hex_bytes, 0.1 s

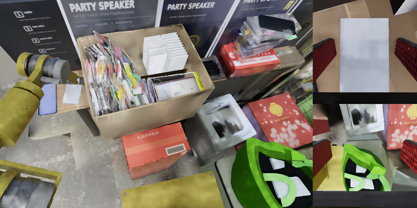R 563 501 305, 0 100 1, 97 -1 23, 83. L -284 735 441, 0 91 42, 100 0 0, 76. Camera 749, 10 90 43, 99 -11 0

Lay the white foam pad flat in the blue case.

8008008008008008000007ED8018187F87F680D10E
